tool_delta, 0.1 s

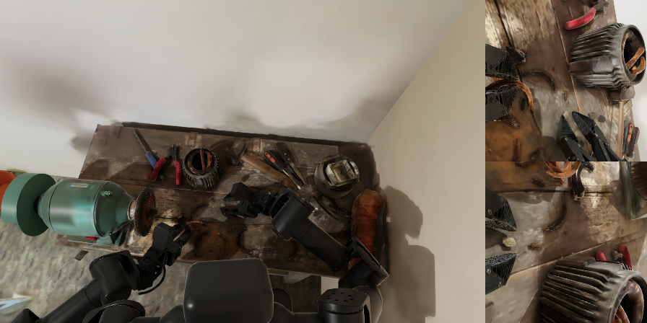R -75 1141 352, -69 69 22, 31 0 95, 30. L -205 1098 254, 29 68 67, 91 1 -41, 7. Camera 1154, 0 91 42, 100 0 0

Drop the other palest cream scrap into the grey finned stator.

R498500502499500499470 L475500507499497500493
